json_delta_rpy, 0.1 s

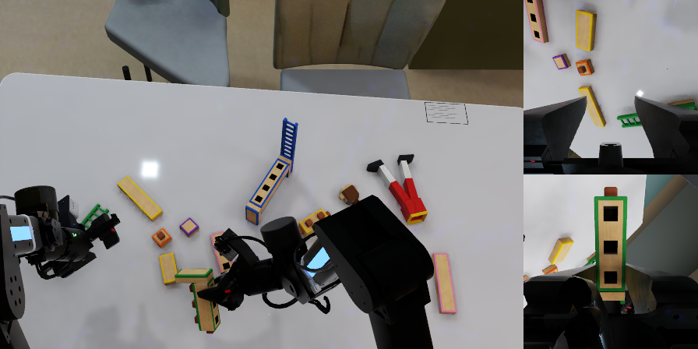R 287 73 123, -4 90 -43, -66 30 69, 31. L 378 274 119, 31 -28 -91, -38 84 -39, 57. Camera 6 -11 1023, 50 -2 -86, -4 -100 1

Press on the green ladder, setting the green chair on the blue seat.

{"right": {"rotation": {"roll": 0.2, "pitch": 0.0, "yaw": 0.1}, "grip": 0.00}, "left": {"position": {"x": 6.6, "y": 10.3, "z": -3.7}, "rotation": {"roll": 3.5, "pitch": 1.9, "yaw": -5.2}, "grip": 0.69}}
